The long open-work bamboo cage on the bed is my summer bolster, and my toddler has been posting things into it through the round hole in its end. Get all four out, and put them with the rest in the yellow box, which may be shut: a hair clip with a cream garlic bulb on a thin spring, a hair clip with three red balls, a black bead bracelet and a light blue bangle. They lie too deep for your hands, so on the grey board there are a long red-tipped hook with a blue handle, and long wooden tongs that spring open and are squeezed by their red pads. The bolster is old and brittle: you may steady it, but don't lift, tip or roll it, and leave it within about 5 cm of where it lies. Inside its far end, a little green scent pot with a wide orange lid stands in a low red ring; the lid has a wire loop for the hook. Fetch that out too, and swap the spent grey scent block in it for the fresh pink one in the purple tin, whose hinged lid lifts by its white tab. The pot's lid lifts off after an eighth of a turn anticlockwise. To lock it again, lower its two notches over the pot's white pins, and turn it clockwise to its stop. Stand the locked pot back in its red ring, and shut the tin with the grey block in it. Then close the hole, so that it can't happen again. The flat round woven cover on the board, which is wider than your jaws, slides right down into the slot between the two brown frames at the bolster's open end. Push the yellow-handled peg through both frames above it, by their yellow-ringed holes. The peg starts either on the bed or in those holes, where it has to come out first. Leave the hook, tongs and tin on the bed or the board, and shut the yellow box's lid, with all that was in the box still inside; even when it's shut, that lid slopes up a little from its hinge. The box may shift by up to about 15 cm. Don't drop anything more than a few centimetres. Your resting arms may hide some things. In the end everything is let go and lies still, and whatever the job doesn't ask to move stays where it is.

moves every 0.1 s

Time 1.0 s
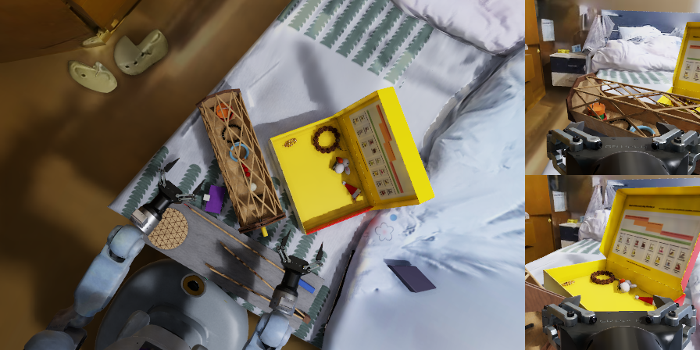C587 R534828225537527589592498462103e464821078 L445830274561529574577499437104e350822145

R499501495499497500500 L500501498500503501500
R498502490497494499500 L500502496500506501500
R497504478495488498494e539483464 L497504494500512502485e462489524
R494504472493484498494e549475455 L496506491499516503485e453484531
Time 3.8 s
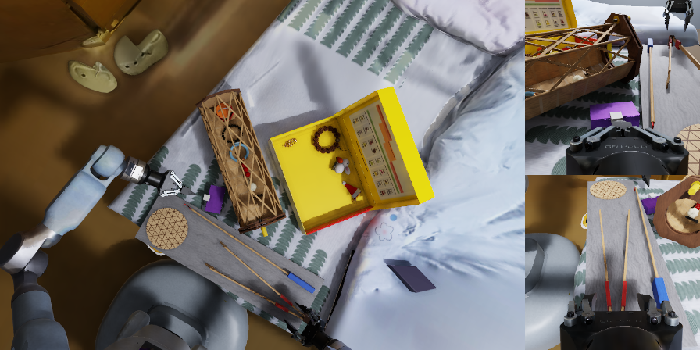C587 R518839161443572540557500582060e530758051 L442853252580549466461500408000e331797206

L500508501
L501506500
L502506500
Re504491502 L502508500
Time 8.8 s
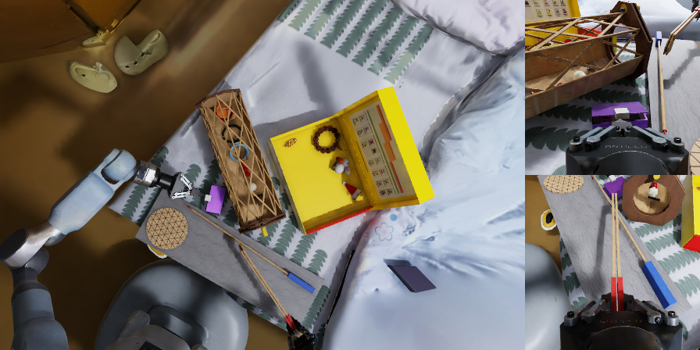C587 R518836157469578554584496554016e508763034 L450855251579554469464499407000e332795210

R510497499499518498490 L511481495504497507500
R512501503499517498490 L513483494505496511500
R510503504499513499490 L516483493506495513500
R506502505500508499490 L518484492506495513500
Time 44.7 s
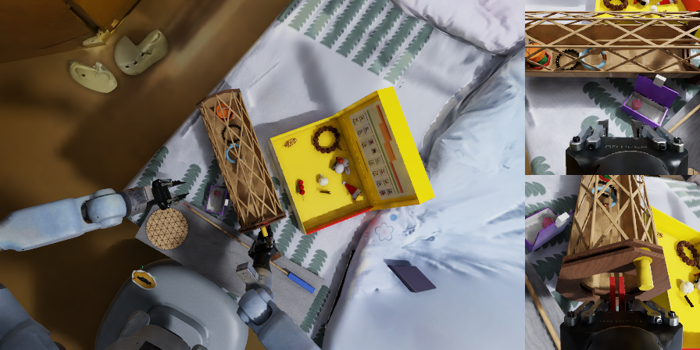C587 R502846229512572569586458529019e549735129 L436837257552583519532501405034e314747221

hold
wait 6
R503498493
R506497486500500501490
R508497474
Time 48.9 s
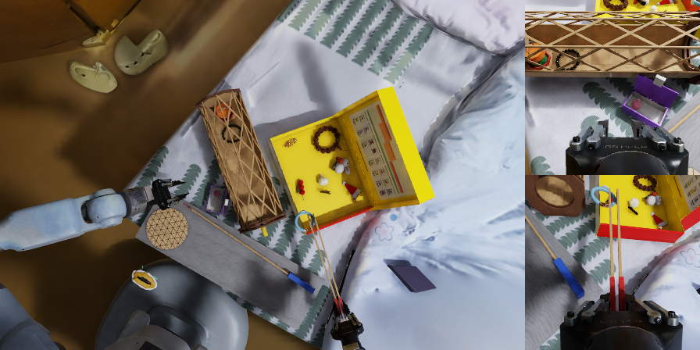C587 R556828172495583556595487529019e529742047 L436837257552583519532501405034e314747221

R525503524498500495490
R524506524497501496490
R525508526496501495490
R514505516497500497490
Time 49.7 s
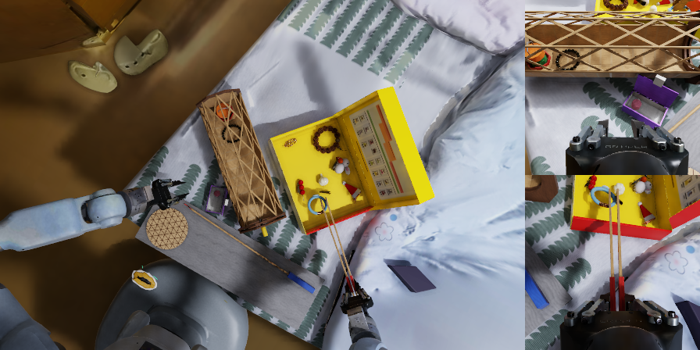C587 R567834186505589545593479531019e543736068 L436837257552583519532501405034e314747221

R497513498
R497509499
R498505500499500501514
R498503500
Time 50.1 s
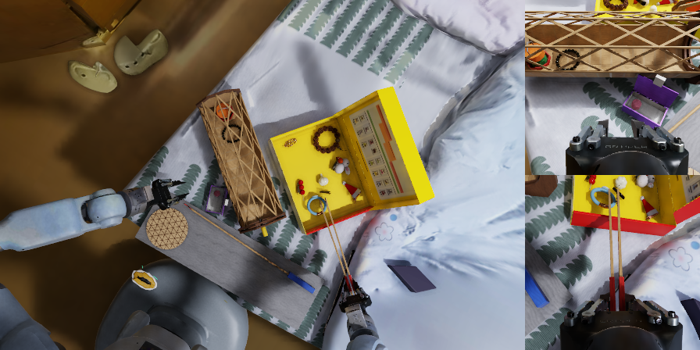C587 R567836186505590544593480531024e544736069 L436837257552583519532501405034e314747221

hold
R498501499500500501491
R498501499500500501488
R498501499500500500489
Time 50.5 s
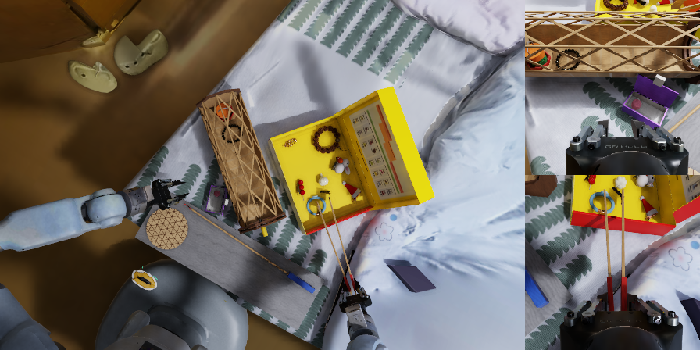C587 R567836186505590544593480530025e544736069 L436837257552583519532501405034e314747221

R498501500500500500495
R498501500
R498502500
R498502499
R499498498501499501507
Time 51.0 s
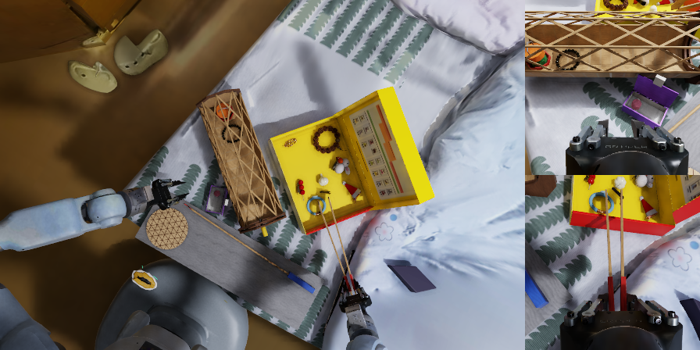C587 R567836186506589544593479530024e544736069 L436837257552583519532501405034e314747221

R500494497503499502500
R502487496506500503500
R504482495508500502500
R504485496506500502500
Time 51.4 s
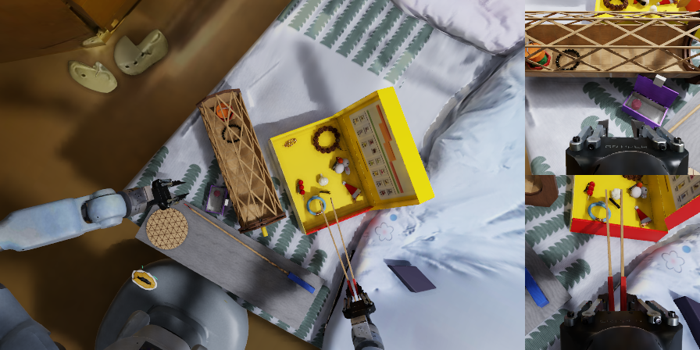C587 R568832184503586551593479529024e541737063 L436837257552583519532501405034e314747221

R500489498505500502500
R500494500
R499498499
R498499501
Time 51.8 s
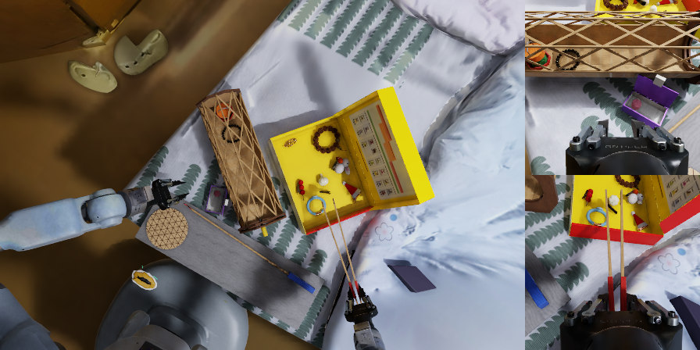C587 R569829183502584554594479528024e539738060 L436837257552583519532501405034e314747221

R498499501
R498500501
R498500501
R498500501
R498500501
R498500501
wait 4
R494499494500499501504
R489499488500498503500
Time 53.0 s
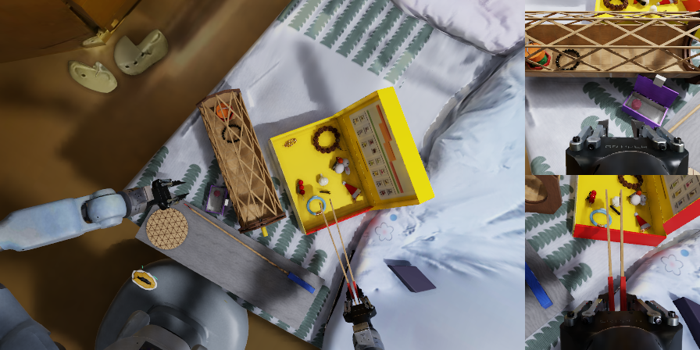C587 R567829182500584554594481529023e538739058 L436837257552583519532501405034e314747221

R483498479500497504490
R479496475501496505489
R481496478501497505491
R481497479501497504490
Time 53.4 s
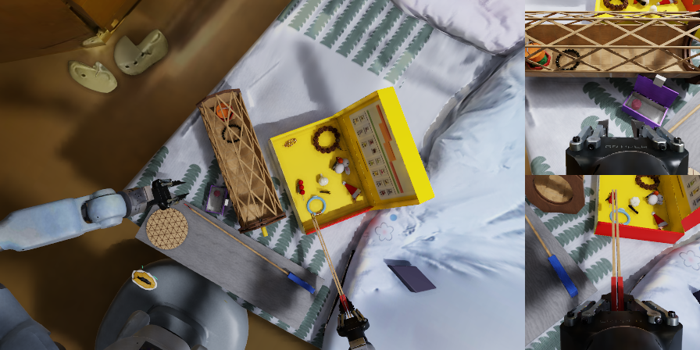C587 R559828173491583555593487534016e532741050 L436837257552583519532501405034e314747221

R477497476501496505491
R479499478501496505492
R478501481501494504485
R472502481501491504485
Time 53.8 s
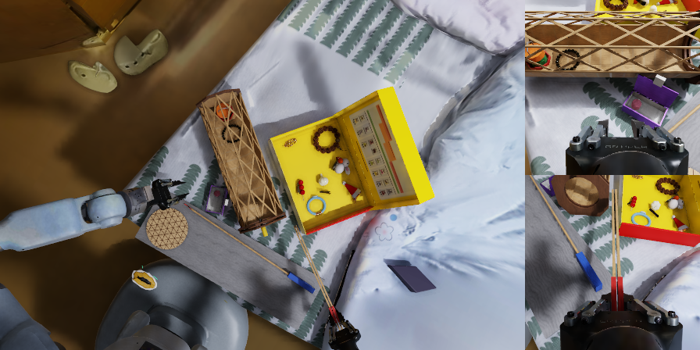C587 R549828165481581555591493541016e526743044 L436837257552583519532501405034e314747221

R481503487500495502485
R481504494500493501490
R473506497500488501490
R466509498500485501490
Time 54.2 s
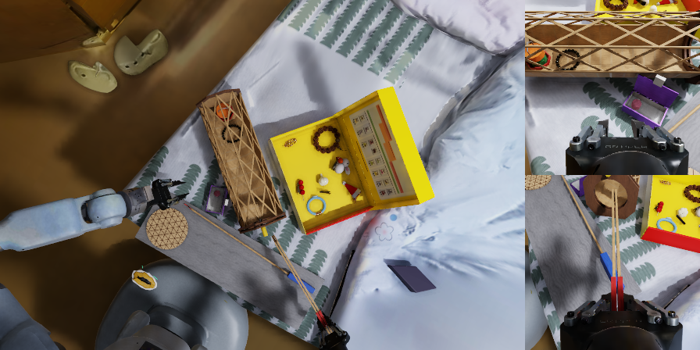C587 R541829162474581553586494551016e525743043 L436837257552583519532501405034e314747221

R465510500500485501490
R464512501500485502490
R464514502501485502490
R465516503501486503490
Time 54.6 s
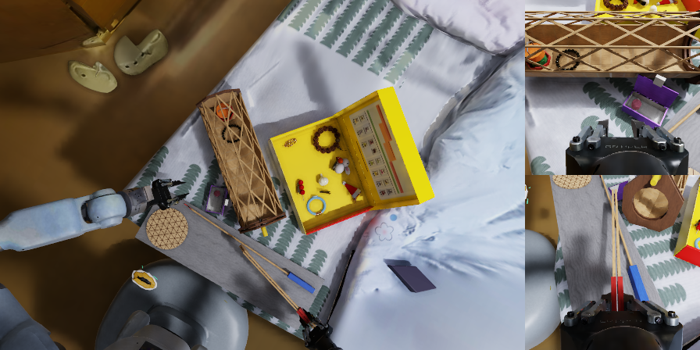C587 R525834163460579546571495570016e530741048 L436837257552583519532501405034e314747221

R466518504500487503490
R476514503500490503490
R477515504500491503490
R475518505501490503490
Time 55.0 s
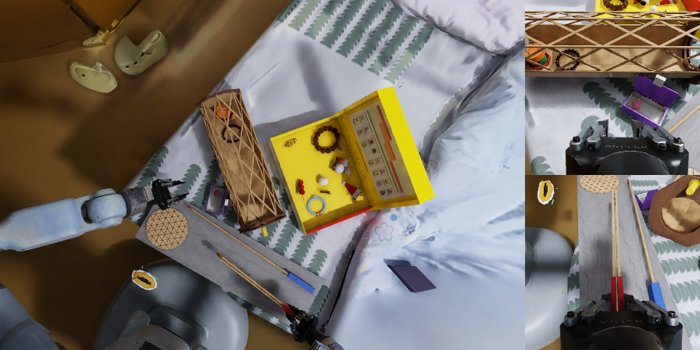C587 R514839166450577540559497581016e537739057 L436837257552583519532501405034e314747221

R475516504500491503490
R482522502499493503490
R484529503500494502490
R491531500499497501490
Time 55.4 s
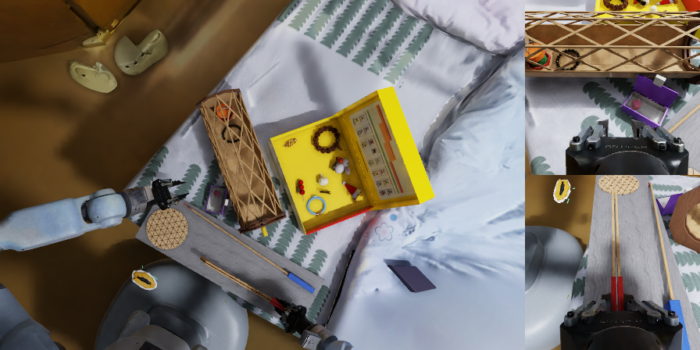C587 R506848168443574535551498586016e543737068 L436837257552583519532501405034e314747221

R497527497
R502517498
R501511498
R501505500500500500540
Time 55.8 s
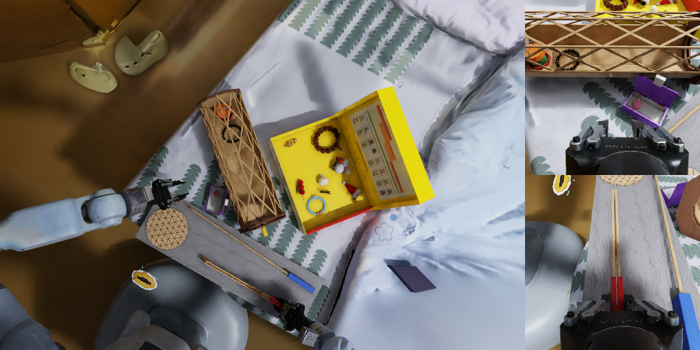C587 R506854167443575534550499586016e545737073 L436837257552583519532501405034e314747221

R500502499500500500540
R501501499500500500534
R501501499500500500513
hold
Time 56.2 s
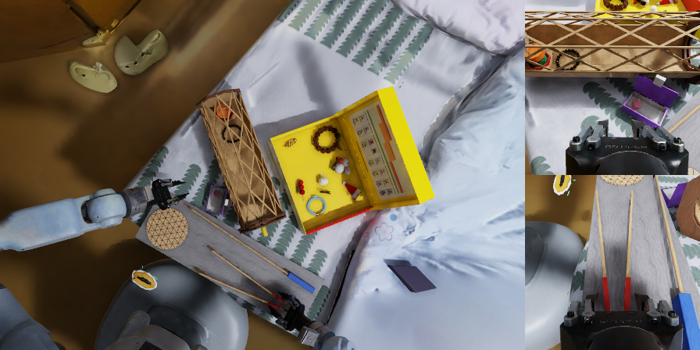C587 R506854167443574534550498587054e546737073 L436837257552583519532501405034e314747221

hold
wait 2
R501496499
R502490498
R506479498
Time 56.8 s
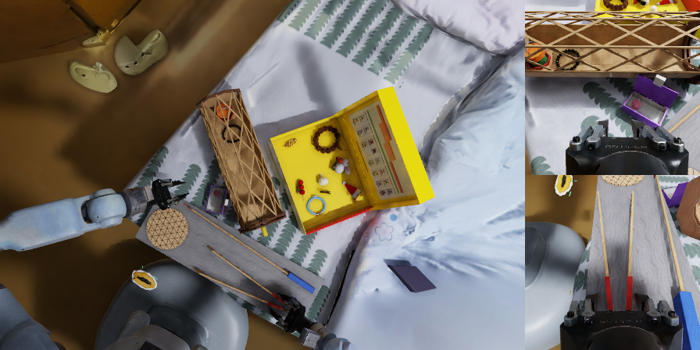C587 R506852166442575534550500587054e545737071 L436837257552583519532501405034e314747221

R508470498
R513470503502501500500
R516473508502501501500
R524485515502502503500
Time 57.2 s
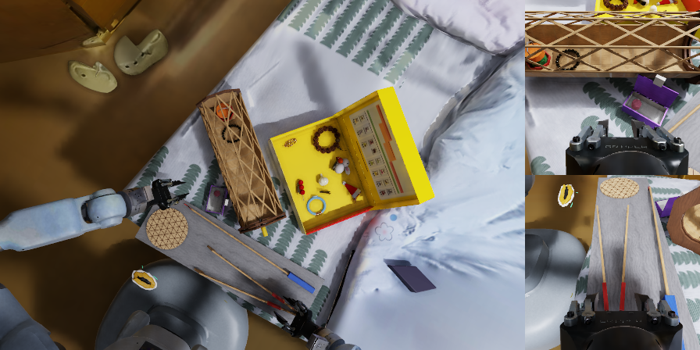C587 R511842167441573535551499586054e542737066 L436837257552583519532501405034e314747221

R531494522503503504500
R529500518502503503500
R525502514501503503500
R521502512501502503500e509493522
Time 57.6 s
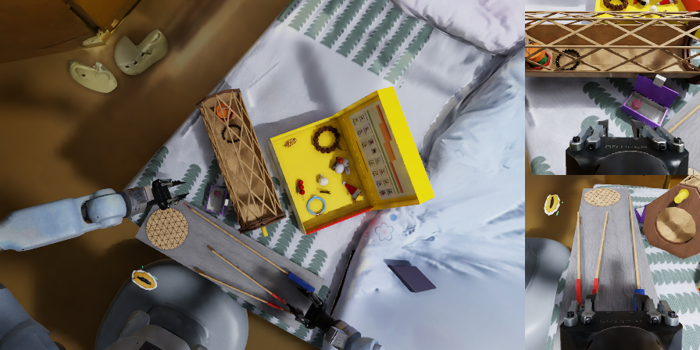C587 R520840174438568540554500584054e546736073 L436837257552583519532501405034e314747221

R519502511501502502500e508493521
R517501510501502501500
R513500509
R509500506501501501500
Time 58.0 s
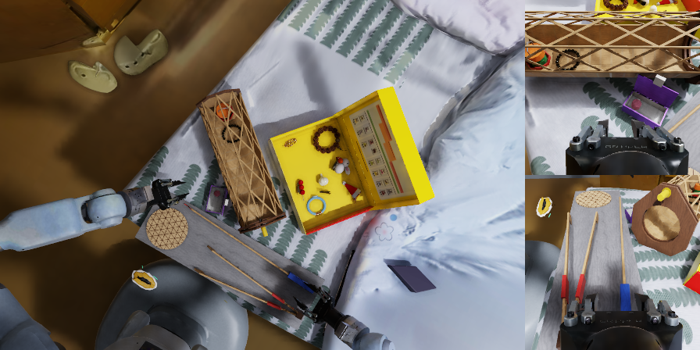C587 R526841178438566542555499583054e548735080 L436837257552583519532501405034e314747221

R507500504
R507501504
R506500505500500501500
R506499505501500502500
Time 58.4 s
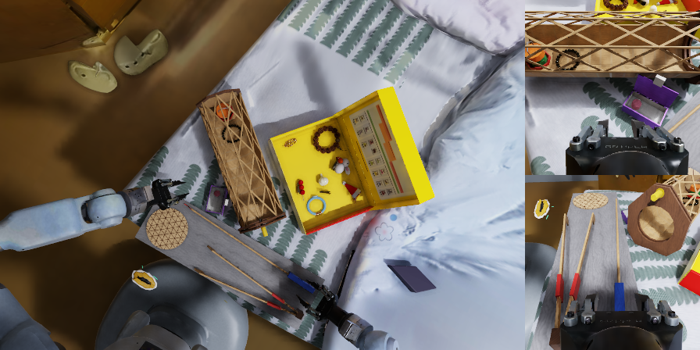C587 R528841179437565542556500583054e549735082 L436837257552583519532501405034e314747221

R506500504
R504501502
R501500502
hold
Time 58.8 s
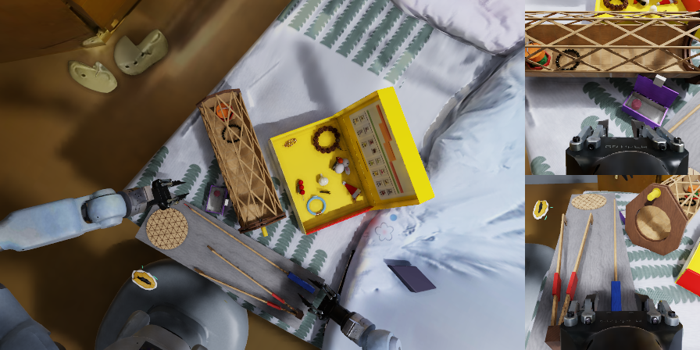C587 R529841180436564543556500583054e549735084 L436837257552583519532501405034e314747221

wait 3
R496507503
R493514505
R488523506500501500490
R488527506500501500490
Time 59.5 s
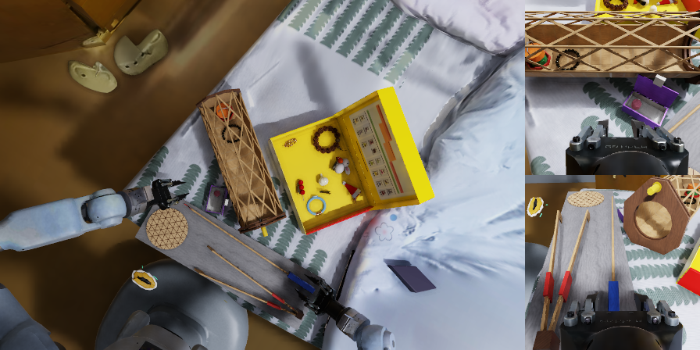C587 R526847183437564544556499583049e550736088 L436837257552583519532501405034e314747221

R490519502499500500492
R495514501
R496514503
R495514502
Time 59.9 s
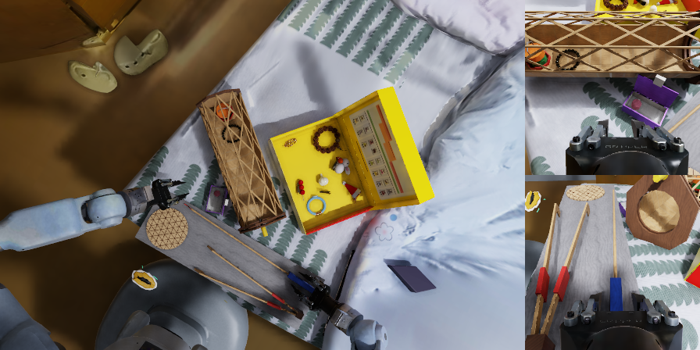C587 R524853184437564544556499583045e551738093 L436837257552583519532501405034e314747221

R497512501
R499507501500500500460
R500503500500500500460
R501500500500501500466
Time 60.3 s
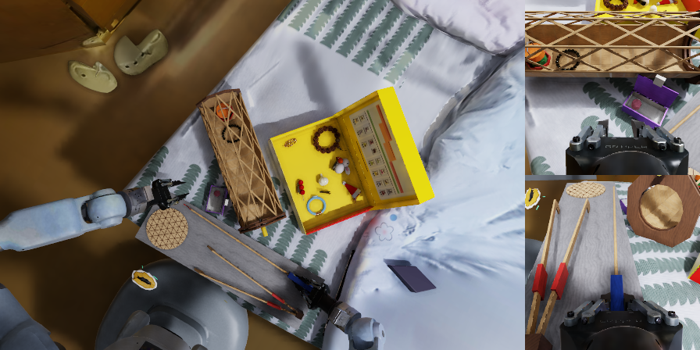C587 R523855185437564543556499583018e551739095 L436837257552583519532501405034e314747221

R500500500500501500483
R500500500500500500483
R500500499500500500482
R500494499
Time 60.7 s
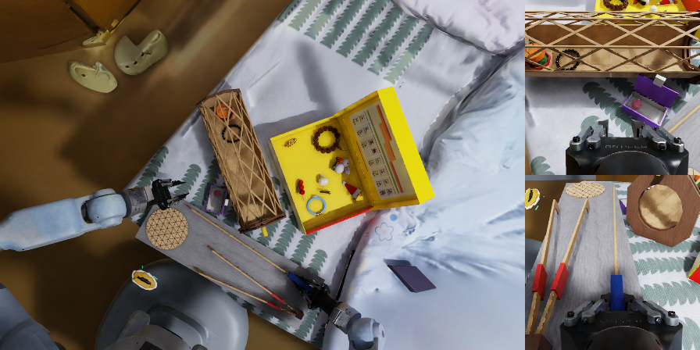C587 R523855185437564544556500583018e551738094 L436837257552583519532501405034e314747221

R500488500
R500483501
R500482501
R500488501
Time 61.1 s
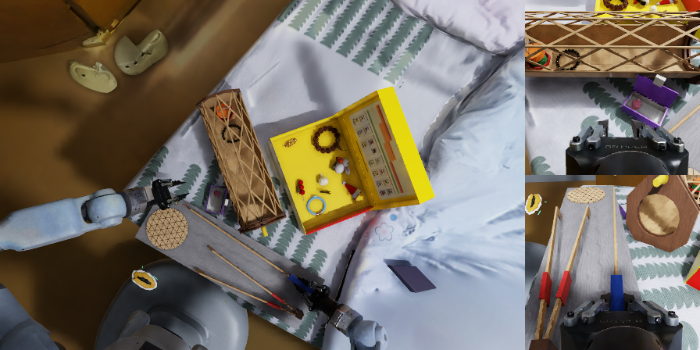C587 R523850184437564544557500582018e551737091 L436837257552583519532501405034e314747221

R499495502
hold
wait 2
R505492496499500499490
R509485491499501498490
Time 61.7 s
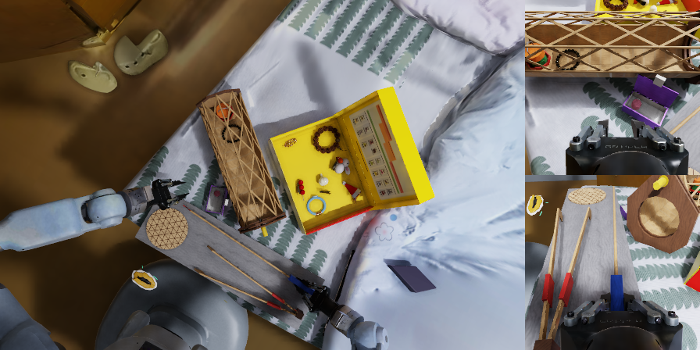C587 R524848183437565543557500582018e550736088 L436837257552583519532501405034e314747221

R512482481499503498490
R510483473499504498490
R509483469499505498490
R505487479499504499490
